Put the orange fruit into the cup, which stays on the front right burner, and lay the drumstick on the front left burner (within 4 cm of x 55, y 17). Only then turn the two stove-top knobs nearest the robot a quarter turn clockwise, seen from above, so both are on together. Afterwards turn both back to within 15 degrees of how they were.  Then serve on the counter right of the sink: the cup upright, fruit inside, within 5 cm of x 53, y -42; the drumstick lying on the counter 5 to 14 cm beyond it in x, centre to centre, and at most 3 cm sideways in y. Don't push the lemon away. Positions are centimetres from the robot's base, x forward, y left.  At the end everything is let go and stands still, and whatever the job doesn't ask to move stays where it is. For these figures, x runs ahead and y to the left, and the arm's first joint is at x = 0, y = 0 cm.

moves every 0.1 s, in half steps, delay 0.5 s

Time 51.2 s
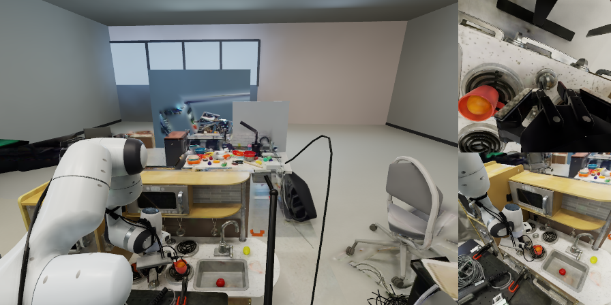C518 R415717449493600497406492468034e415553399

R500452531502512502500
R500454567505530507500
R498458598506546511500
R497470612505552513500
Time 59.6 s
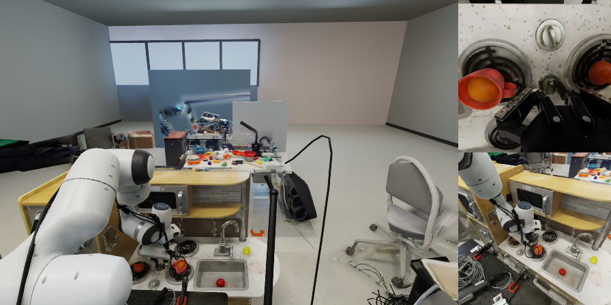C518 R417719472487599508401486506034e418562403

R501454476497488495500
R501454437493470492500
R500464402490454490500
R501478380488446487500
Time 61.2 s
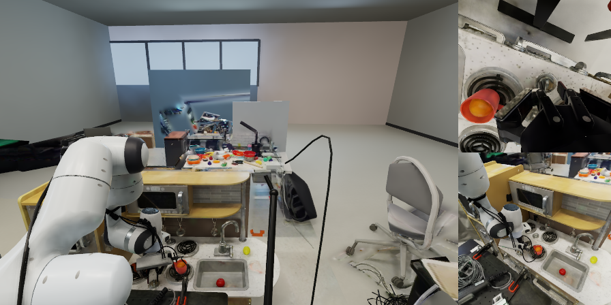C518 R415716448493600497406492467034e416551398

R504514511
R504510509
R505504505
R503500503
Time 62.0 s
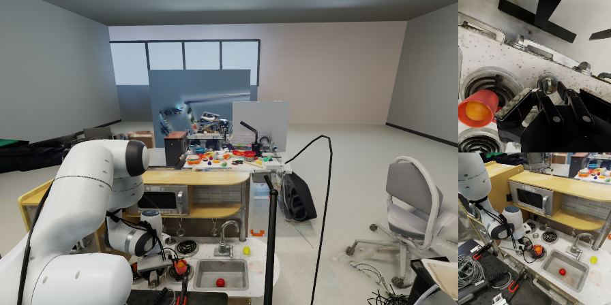C518 R415719449494600497406493467034e416554400

R498496498
R498496498
R500496498
R500496498
R500496498
R500496498
R498496498500500500466
R498496498500500500466
R498496498500500500468
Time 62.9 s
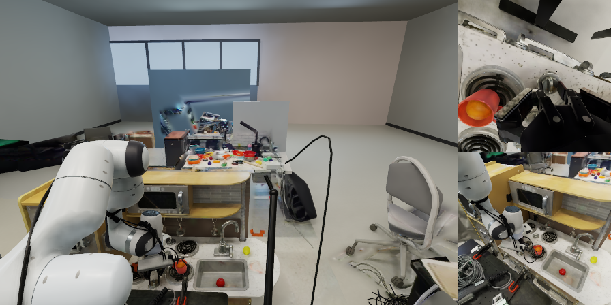C518 R416719449494600497406494467034e415554400

R498496498500500500478
R500496498500500500487
R504496499500502500493
R504496499500502500493
R504496499500502500493
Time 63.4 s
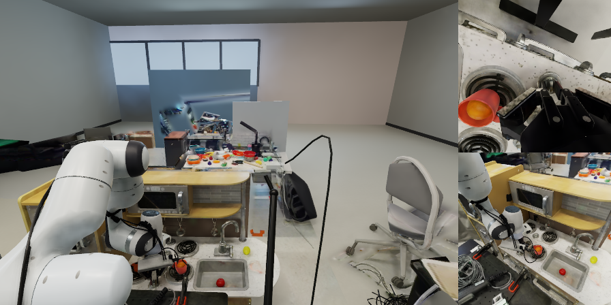C518 R416719449494600497406494467012e415554400

R502498498
R502498498
R504498499
R502498498
R503496497500470498493
R503496497502440498493
R503496497503400497493
R503496497505374497493
R503496497504358499493
R503494497506350499493
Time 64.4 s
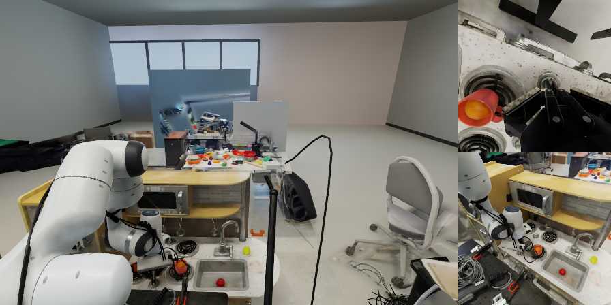C518 R415719449494600497407494464008e415554400

R503494497506352501493
R501494496505356503493
R501494496505382503493
R501494496503408503493
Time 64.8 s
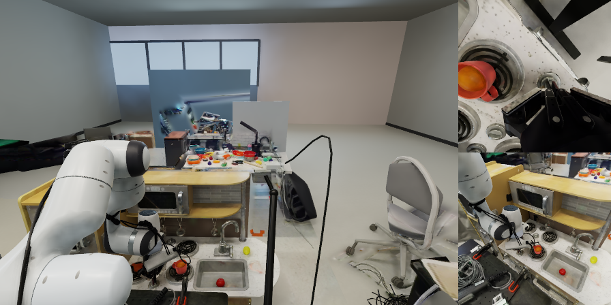C518 R415719449499600496440496420007e417554400

R501494496503442503493
R501494496502466502493
R501494496501482504527
R501494496499488504527
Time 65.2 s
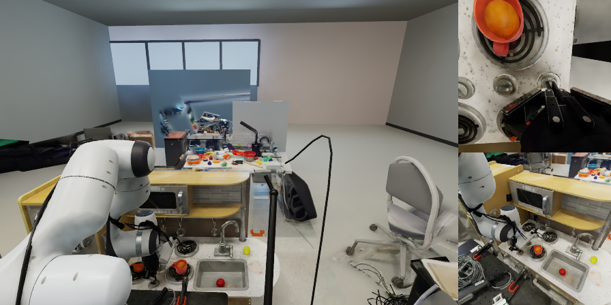C518 R415719449501600498508498400007e421554400

R501494496499492504526
R495496497499494504517
R488500498500496502508
R486504499
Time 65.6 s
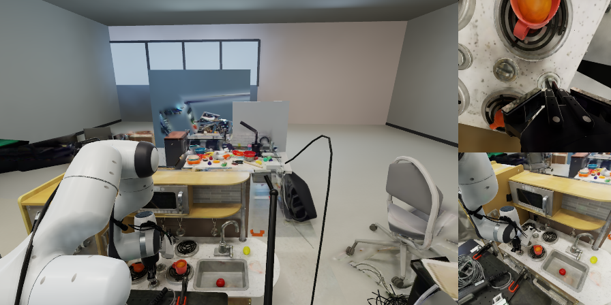C518 R415719449501600500529499404008e423554400

R488506499
R493506503
R498506502
R502506502
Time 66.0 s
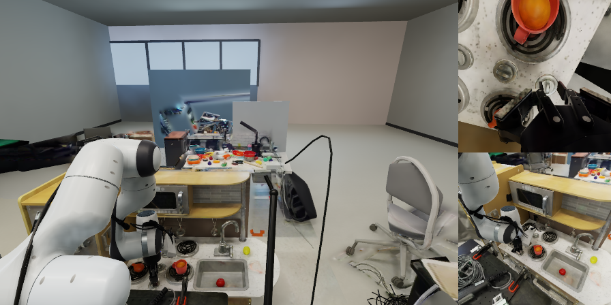C518 R417717449500600500531500405034e425553400

R502506502
R502506502
R512482509500504500500
R524458513502510500500
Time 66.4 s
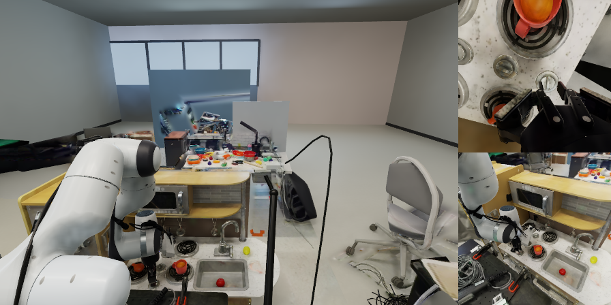C518 R415717448500600500532500405034e425552399

R560434533504528501540
R594412549506544501540
R621406556508556502540
R630408560507564504533
R610422552507558504524
R586438547505552503515
R545462530503536505507
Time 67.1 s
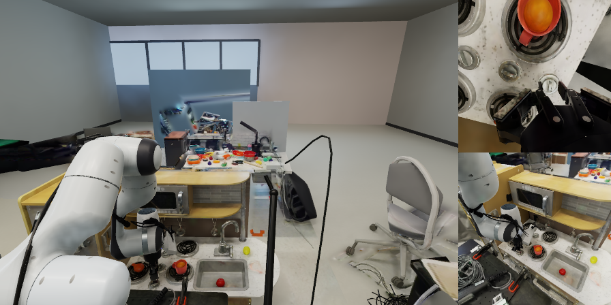C518 R424711454500600503522502402050e429549397

R513480517501524504500
R496490509499514504500
R491494504499510504500
R493494505499510504500
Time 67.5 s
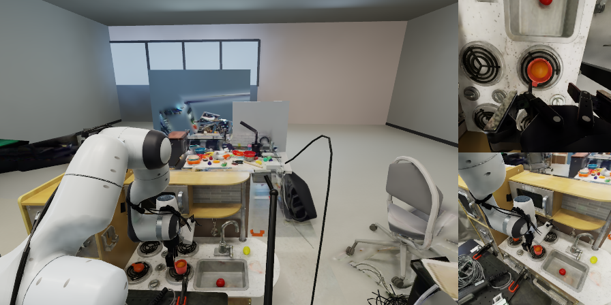C518 R441701461502600507499507400079e435544393

R495494505499510504500
R497494505500506502500
R499494504
R502496502
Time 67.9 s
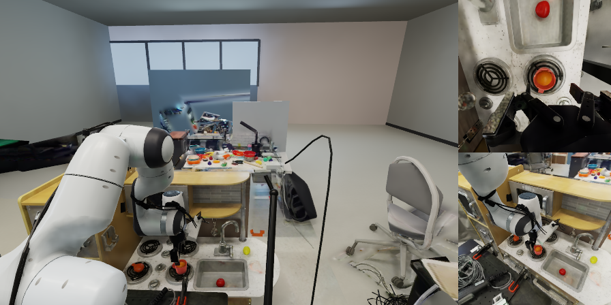C518 R443699463501600507492507401079e437542392

hold
hold
hold
hold
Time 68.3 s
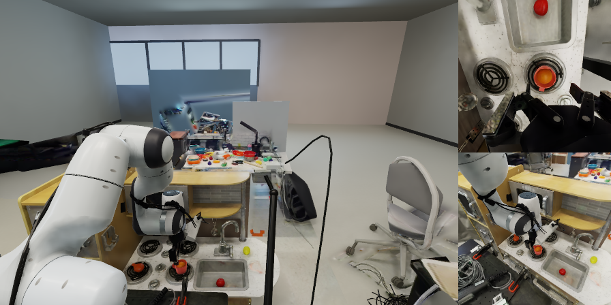C518 R443698463501600507489507401079e437542392

hold
hold
hold
hold
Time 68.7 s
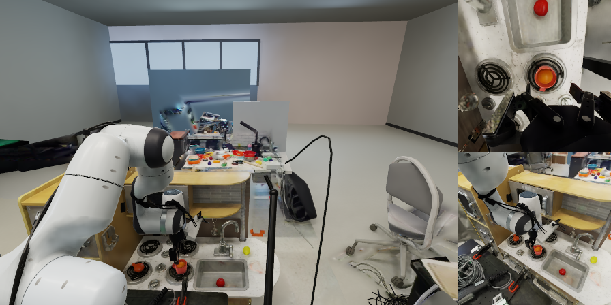C518 R443698463501600507488507401079e437542392

R505526505
R508552510
R508574512
R509592514
R511592517
R510584521
R512560521
R512540521
R510524519
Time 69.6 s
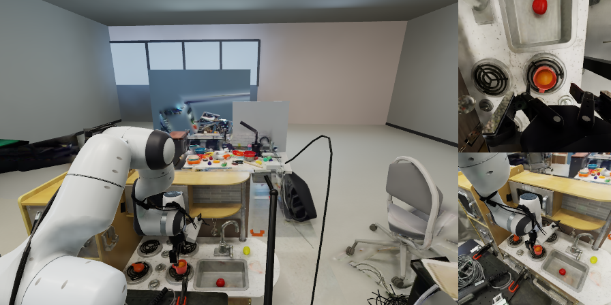C518 R443703463500600505488505401079e437546394

R511518517
R510516512
R510516510
R509516508
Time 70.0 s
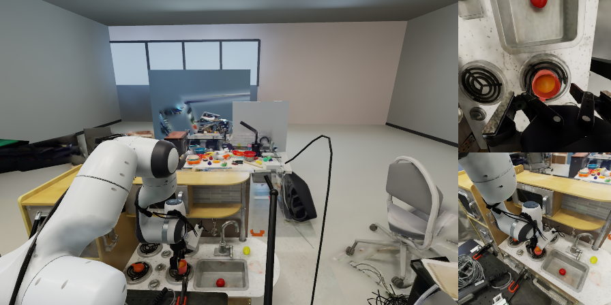C518 R443711463499600505488504401079e438552397

R505514505
R503510505
R499504504
hold
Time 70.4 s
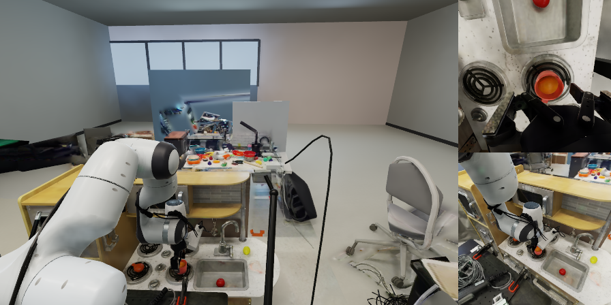C518 R443712465500600506488506401079e438553398

R500496500
R500496498
R501496496
R501496496
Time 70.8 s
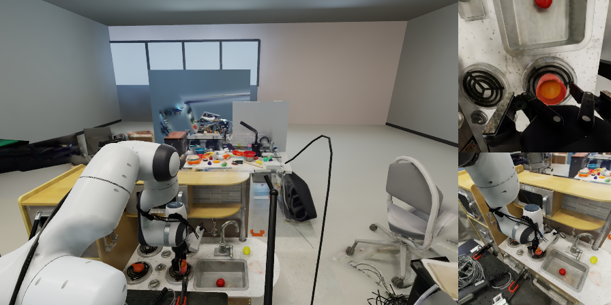C518 R444714465500600507489507401079e438555399

R501496496
R498496498
R498496498
R498496498
R498496498500502502460
R498496498500502502460
R498496498500502502460
R498496498500502502460
R498496498500502502460
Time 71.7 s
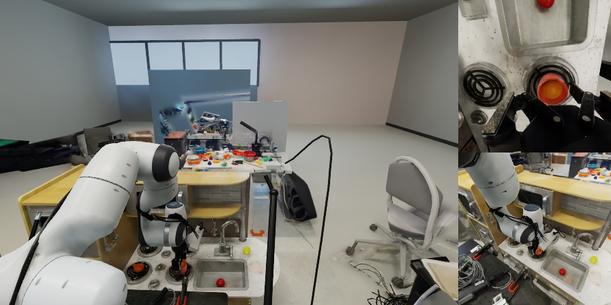C518 R444714466501600507489507401079e438555399

R499496496500502502460
R499498496500502502460
R497498495500500502460
R497498497
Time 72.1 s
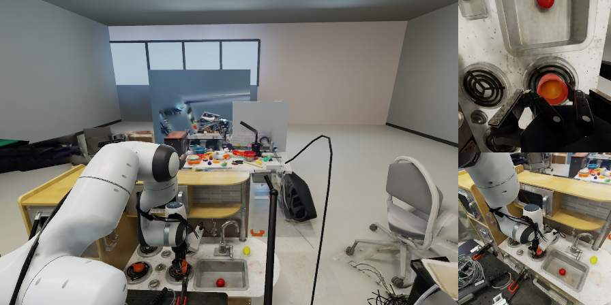C518 R444714466501600507489507401055e438555399

R497498497
R497498495
R499498496
R518478494498506500490
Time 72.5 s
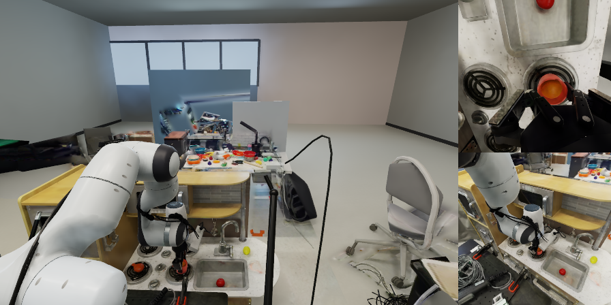C518 R444714466500600507489507401055e438555399

R536460493498512500490
R585458485498530500490
R625462478498546500490
R656476468498558500490
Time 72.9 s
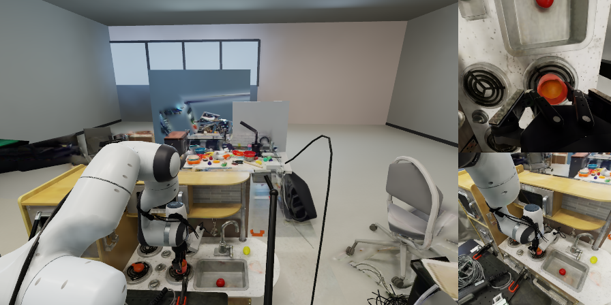C518 R444713465500600507488507401055e439554398

R669490464498562500490
R669500464498564500490
R664504469500564500490
R662506479500564500490
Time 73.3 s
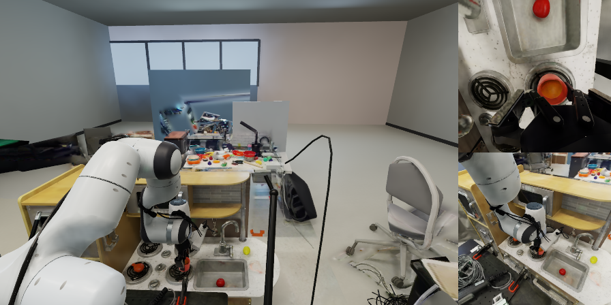C518 R453708465501600507478507403055e443552396

R662508487500564500490
R666512490500564500490
R667518493500564500490
R671524493500564498490
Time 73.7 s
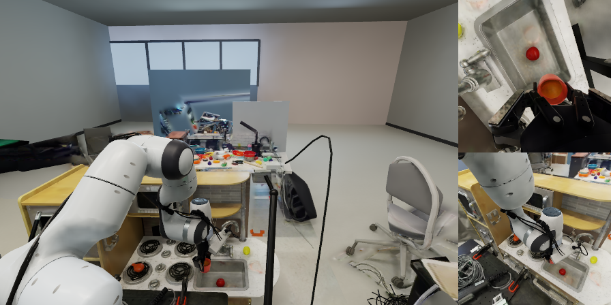C518 R479706457503600506449507414055e452550392

R673530496500564498490
R666542499500560498490
R659552501500558500490
R617568508500542500490
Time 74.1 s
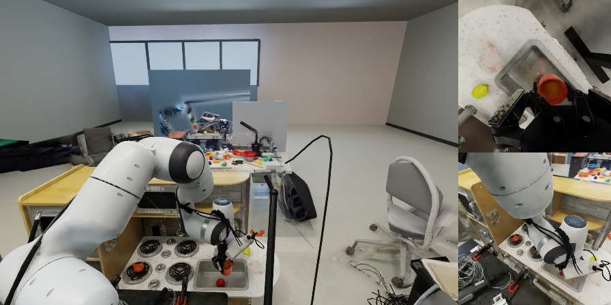C518 R504704452504600505424506435055e460551388

R578580517500528498490
R540582525500514498490
R518578528500508498490
R513558527
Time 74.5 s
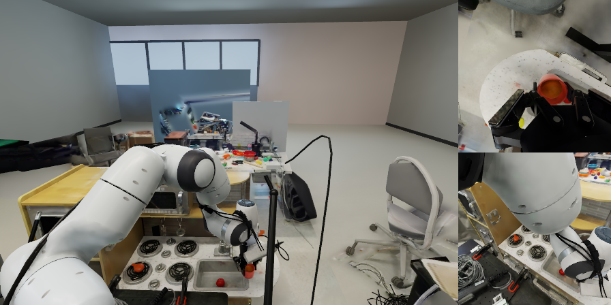C518 R528704447506600503408506462055e467557387

R511540527
R511526527
R511520525
R510518522
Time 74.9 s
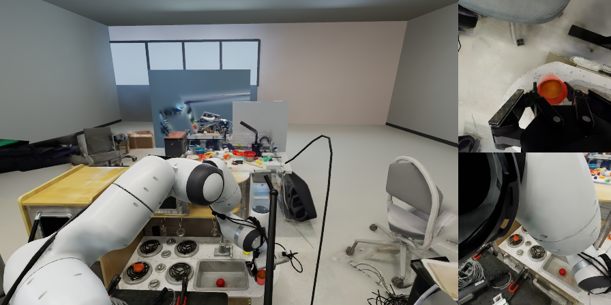C518 R536712445505600502404505473055e472565387

R508520520
R506518518
R506514511
R507508506
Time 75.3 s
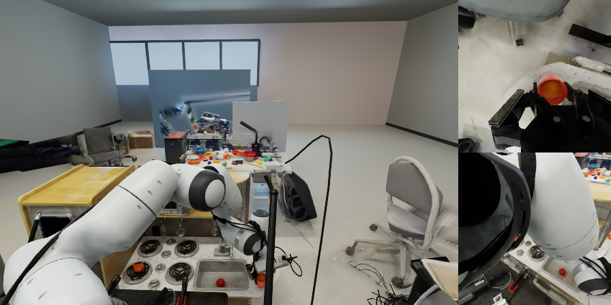C518 R537715446505600502404506473055e472569388

R506500501
R504496499
R503494497
R499494496
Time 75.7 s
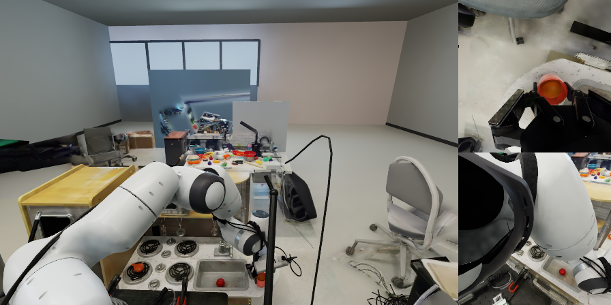C518 R537718449506600503404506474055e472572389

R497496495
R497496497
R497496497
R497496497
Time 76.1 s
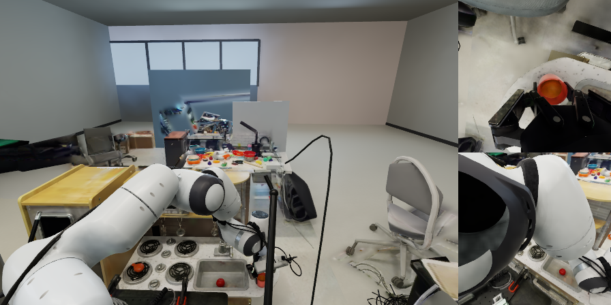C518 R538718449507600502404507474055e472573390

R497496497
R497496497
R497496497500500500520
R497496497500500500520
R497496497500500500520
R497496497500500500513
R497496497
R497498497
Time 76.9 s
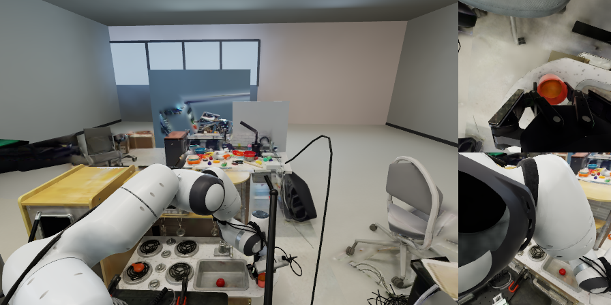C518 R538718449507600502404507474055e472573390

R497498497
hold
hold
hold
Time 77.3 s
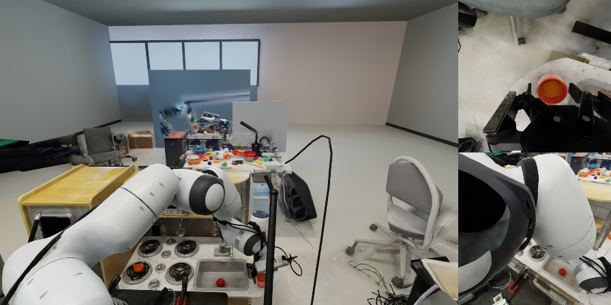C518 R538718449507600502404507474075e472573390

hold
hold
R498470502
R496438501
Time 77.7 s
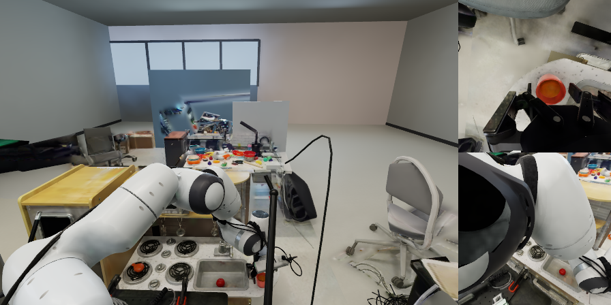C518 R538717448506600502404507474075e472572390

R467398503
R436368503500498500500
R385386502500496502494
R347416498498494502494
R323458495498494502500
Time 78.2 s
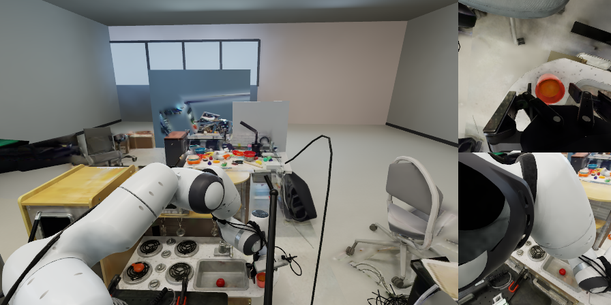C518 R537714449507600503404507474075e470567389

R317486496500494500500
R321502497502494500500
R328504500504492501500
R333502507508490502500
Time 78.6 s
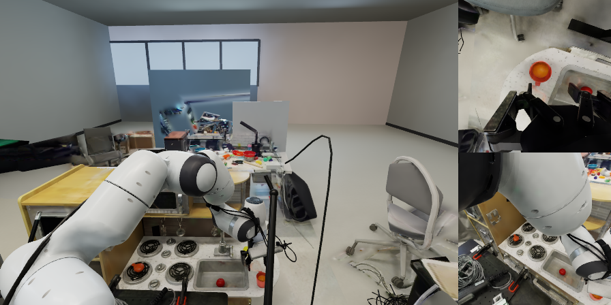C518 R526699453506600504404507473069e464556389

R334498512510488502500
R334496514513484505500
R333496516515480507500
R335498516516474510500
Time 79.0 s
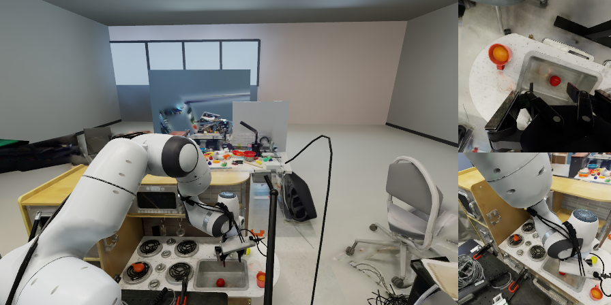C518 R496699454504600504405505469069e452546390

R339498519518470510500
R338498521520464512500
R338500523523456515500
R342500524524452520500
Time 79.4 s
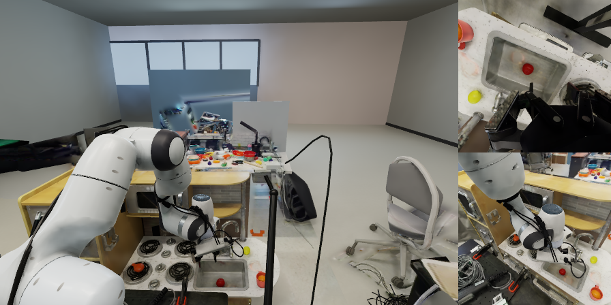C518 R469700456501600509408505461069e444543391

R345506526524448521500
R346512531524448523500
R343518534523448525500
R357520537521454525500
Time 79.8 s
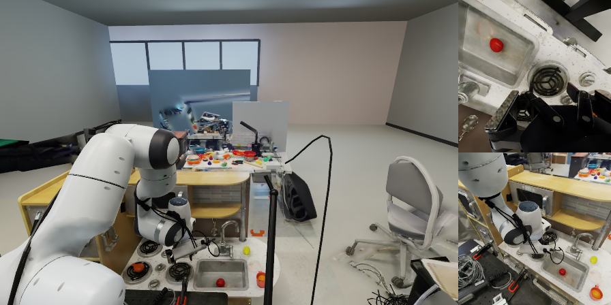C518 R437700458491598518417502445069e442542391

R373520538520460523500
R423518543515474515500
R466516544512484511500
R493514541511492506500
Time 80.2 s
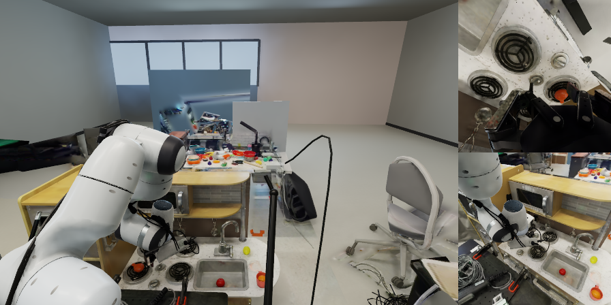C518 R411699458474594521434499425069e447546391

R504510538509496504500
R507508536509496504500
R503508533507496504500
R502508529505498503500
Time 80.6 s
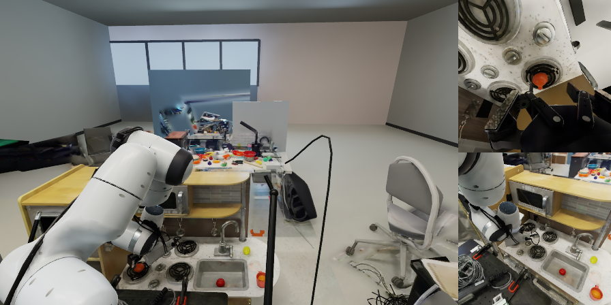C518 R398700458465591521444497418069e450550393

R502510519
R498506510
R497502503
hold
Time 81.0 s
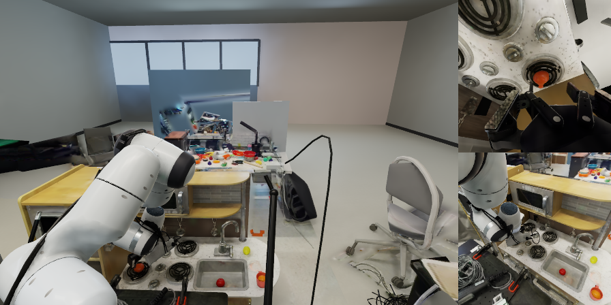C518 R399700461464590523445499416069e452553394

R498496498
R501496496
R503496497
R503496497
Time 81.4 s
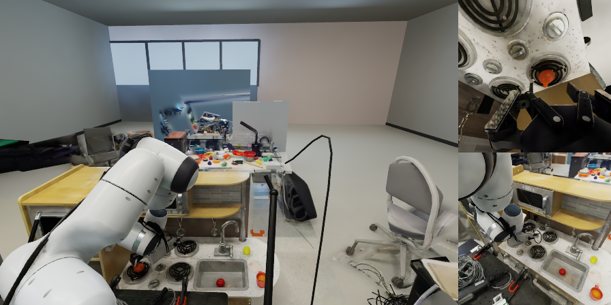C518 R399702463463590524445499416069e453555394

R503496497
R503496497
R503496497
R503496497
R491524502
R482550508
R472574515
R464594523
R468592526
R472584527
R485562523
